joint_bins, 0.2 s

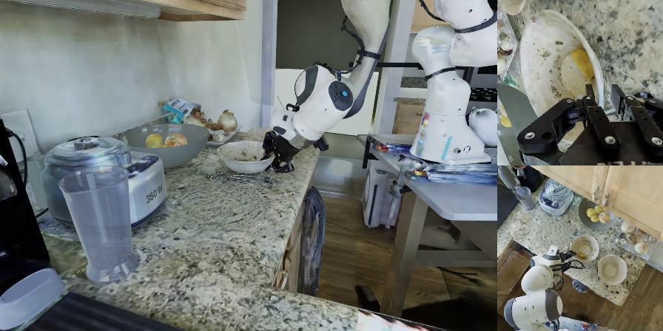R joints 36 31 -17 -128 -80 145 58, 546 72 40, 44 -56 -70, -44 55 -71, 29. Camera 588 945 384, 1 -93 -37, -100 -2 0

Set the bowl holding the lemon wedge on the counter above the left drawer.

127 128 129 128 128 128 128 85
